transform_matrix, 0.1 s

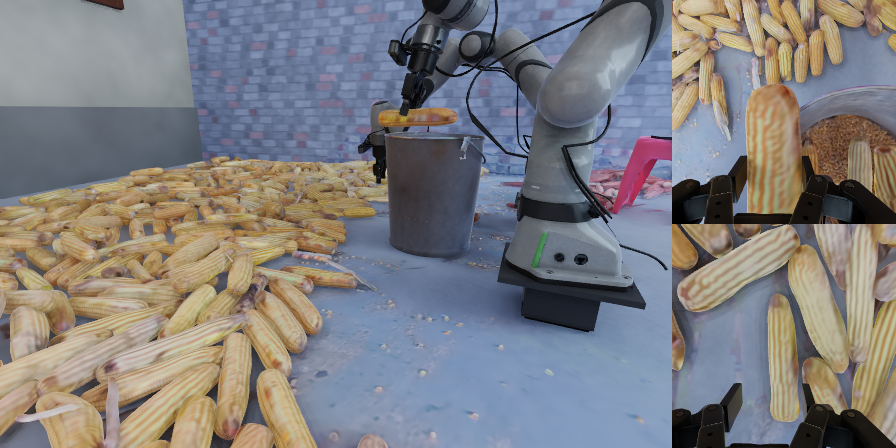R 661 -448 113, 3 -20 -98, 1 -98 20, 58. L 380 117 418, 22 19 -96, 5 -98 -19, 53. Camera 55 1175 429, 44 -85 -30, -89 -46 0
right matrix: 0.999 0.006 0.031 0.661 0.012 -0.980 -0.199 -0.448 0.029 0.199 -0.980 0.113; gripper: 0.058
left matrix: 0.974 0.046 0.222 0.380 0.002 -0.981 0.195 0.117 0.227 -0.190 -0.955 0.418; gripper: 0.053

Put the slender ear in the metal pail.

right matrix: 0.998 0.037 0.055 0.668 0.048 -0.974 -0.223 -0.453 0.045 0.225 -0.973 0.094; gripper: 0.057
left matrix: 0.978 0.036 0.206 0.363 -0.001 -0.984 0.176 0.097 0.209 -0.172 -0.963 0.426; gripper: 0.013
